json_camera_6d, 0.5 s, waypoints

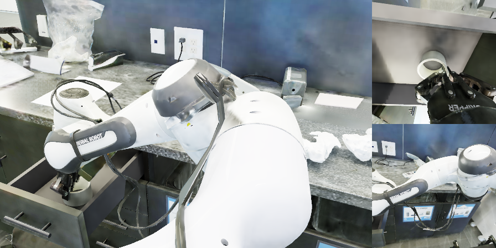R -346 206 1012, -22 82 53, -31 46 -83, 10. Camera 571, 0 -87 -49
{"arm": {"position": [-0.346, 0.206, 1.012], "rotation": [0.923, 0.352, -0.156, -0.314, 0.456, -0.833], "gripper": 0.010}}

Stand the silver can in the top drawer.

{"arm": {"position": [-0.350, 0.206, 1.022], "rotation": [0.918, 0.366, -0.152, -0.323, 0.469, -0.822], "gripper": 0.035}}
